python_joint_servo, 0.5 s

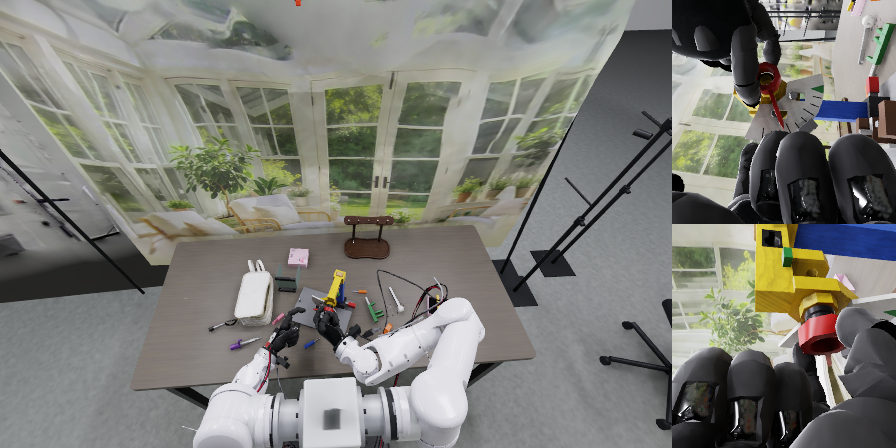R joints -19 -55 -37 -126 -129 21 60, 368 5 221, 86 -14 -48, -34 -87 -35, 32, tips -21 -128 208, -8 -164 200, -10 -118 108, 4 -116 106, 15 -113 97. L joints 121 -65 -82 -106 -23 -21 -20, 322 95 215, 6 -82 57, 90 -20 -38, 73, tips -47 115 200, -28 198 196, -8 128 111, 4 125 96, 20 119 86. Camera -103 -8 1268, 65 -3 -76, -5 -100 -1
right.servo_j([-0.337, -0.954, -0.646, -2.204, -2.247, 0.374, 1.045])
right.gripper.move(0.032)
right.move_thumb(-0.021, -0.128, 0.208)
right.move_index(-0.008, -0.164, 0.200)
right.move_middle(-0.010, -0.118, 0.108)
right.move_ring(0.004, -0.116, 0.106)
right.move_little(0.015, -0.113, 0.097)
left.servo_j([2.113, -1.132, -1.432, -1.846, -0.403, -0.361, -0.351])
left.gripper.move(0.073)
left.move_thumb(-0.047, 0.115, 0.200)
left.move_index(-0.028, 0.198, 0.196)
left.move_middle(-0.008, 0.128, 0.111)
left.move_ring(0.004, 0.125, 0.096)
left.move_little(0.020, 0.119, 0.086)

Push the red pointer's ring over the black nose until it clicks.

right.servo_j([-0.330, -0.947, -0.644, -2.200, -2.238, 0.380, 1.034])
right.gripper.move(0.000)
right.move_index(-0.008, -0.165, 0.201)
right.move_ring(0.004, -0.116, 0.107)
right.move_little(0.015, -0.113, 0.096)
left.gripper.move(0.075)
left.move_thumb(-0.046, 0.115, 0.200)
left.move_index(-0.027, 0.198, 0.196)
